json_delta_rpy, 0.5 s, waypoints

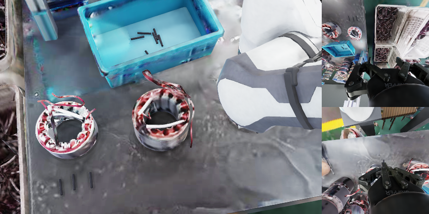R 285 -233 120, -13 -4 -99, 16 99 -6, 3. L 348 353 394, 47 0 -88, 2 100 1, 88. Camera -1 4 856, 44 -8 -89, -25 -97 -3

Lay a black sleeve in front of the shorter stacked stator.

{"right": {"position": {"x": -19.9, "y": -5.2, "z": -56.9}, "rotation": {"roll": 1.6, "pitch": 0.3, "yaw": 5.5}, "grip": 0.00}}
